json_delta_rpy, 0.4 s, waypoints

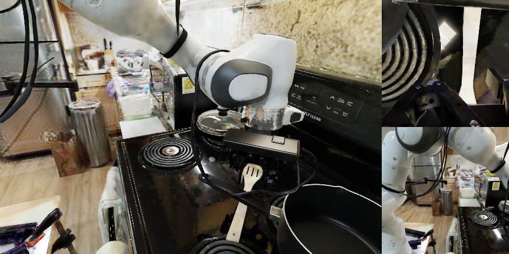R 658 -54 112, 1 -1 -100, -69 73 -1, 56. Camera 353 -383 477, 34 83 -44, 93 -38 0

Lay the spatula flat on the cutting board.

{"arm": {"position": {"x": -9.5, "y": 7.1, "z": -49.9}, "rotation": {"roll": 0.1, "pitch": 0.7, "yaw": 0.1}, "grip": 0.63}}
